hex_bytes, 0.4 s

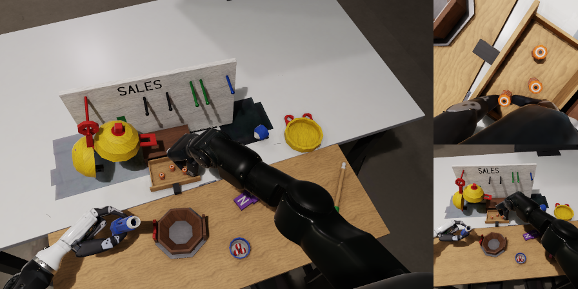R -83 847 408, -8 96 -28, -75 13 65, 11, tips -31 91 169, -32 129 175, -32 98 117, -52 101 114, -69 103 109. L -200 757 233, 93 32 15, -7 -24 97, 26, tips -7 88 173, -7 136 184, 6 98 122, 25 101 123, 44 103 122. Camera 862, 0 87 50, 100 0 0

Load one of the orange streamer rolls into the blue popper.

7F57FA7EF800800800FFF800800800800800800800800800800800800800800800800800800800800800FFF800800800800800800800800800800800800800800800
